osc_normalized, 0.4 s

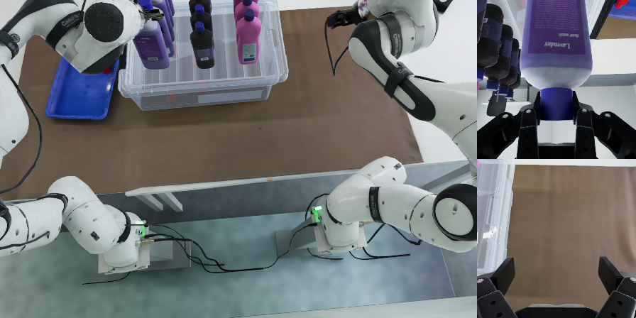R 479 -405 377, 50 4 -87, 3 -100 -2, 88. L 519 202 434, 74 3 -67, -1 100 4, 38. Camera -195 -29 1110, 35 -2 -94, -9 -100 -1

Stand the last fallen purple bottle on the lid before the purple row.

[0.000, 0.000, 0.000, 0.000, 0.000, 0.000, -1.00, 0.029, 0.001, -0.050, -0.003, -0.004, -0.005, 1.00]
